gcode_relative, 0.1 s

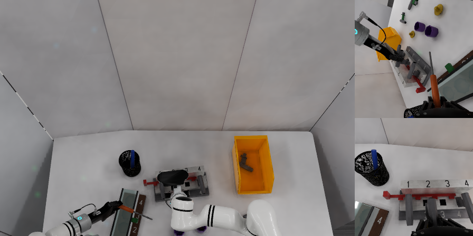R 412 50 121, 42 4 -91, 10 -100 0, 18. L 366 265 131, 50 -64 -58, -37 45 -81, 15. Camera 56 58 1359, 48 -2 -88, -3 -100 0

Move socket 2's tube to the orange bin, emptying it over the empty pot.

T1 G91 G1 X-7.1 Y-11.6 Z1.6 A0.6 B-1.0 C4.0 S0.0
T2 G91 G1 X-3.2 Y-8.3 Z-3.4 A0.0 B0.0 C0.0 S0.0
